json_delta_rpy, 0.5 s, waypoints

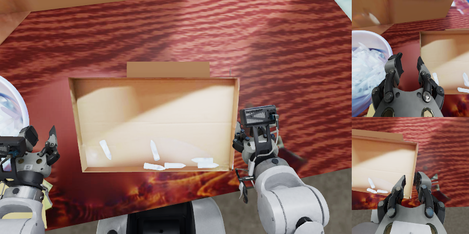R 350 -208 199, 70 10 -71, 14 -99 0, 27. L 341 290 183, 90 -1 -44, -2 -100 -1, 36. Camera 294 -3 850, 12 -5 -99, -1 -100 5

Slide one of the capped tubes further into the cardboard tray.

{"done": true}
